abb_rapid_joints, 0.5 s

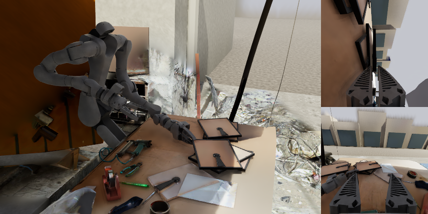R joints -144 4 10 -167 4 -23 6, 355 -269 243, 94 -2 -35, -1 -100 4, 119. L joints 72 -7 11 -70 -75 21 -18, 600 -107 58, 80 -59 -7, 6 -4 100, 21. Camera 974 -1663 842, -33 88 -34, 94 35 0
T_ROB_R: MoveAbsJ [-144.2,4.5,9.7,-167.1,3.8,-23.1,6.5], vmax, fine, tool0;
T_ROB_R: g_MoveTo 118.6;
T_ROB_L: MoveAbsJ [71.6,-6.7,11.4,-69.9,-74.7,21.4,-18.1], vmax, fine, tool0;
T_ROB_L: g_MoveTo 20.6;

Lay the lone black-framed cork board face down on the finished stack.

T_ROB_L: MoveAbsJ [71.3,-5.2,13.8,-69.7,-76.7,19.6,-16.0], vmax, fine, tool0;
T_ROB_L: g_MoveTo 35.8;
